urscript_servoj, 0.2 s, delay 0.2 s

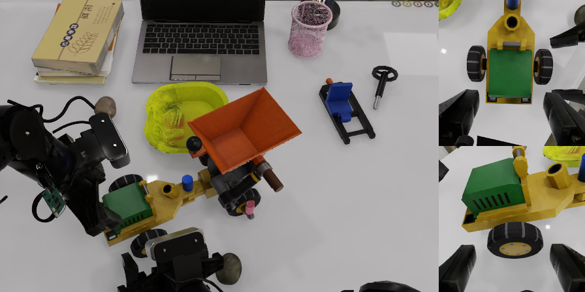R joints 65 110 -43 46 -45 -1, 264 61 46, 72 49 -48, 41 -87 -28, 73. L joints -20 99 -76 -14 63 48, 319 132 129, 12 -29 -95, -90 -43 2, 63. Camera 6 -37 726, 56 -1 -83, -1 -100 0
servoj([1.1361, 1.9174, -0.7517, 0.8068, -0.7811, -0.0091]) # right
rq_move(46) # right
servoj([-0.3410, 1.7355, -1.3177, -0.2440, 1.0976, 0.8425]) # left
rq_move(75) # left

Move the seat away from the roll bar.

servoj([1.1627, 1.8649, -0.6982, 0.8514, -0.7895, -0.0374]) # right
rq_move(48) # right
servoj([-0.3410, 1.7355, -1.3187, -0.2438, 1.0976, 0.8420]) # left
rq_move(76) # left
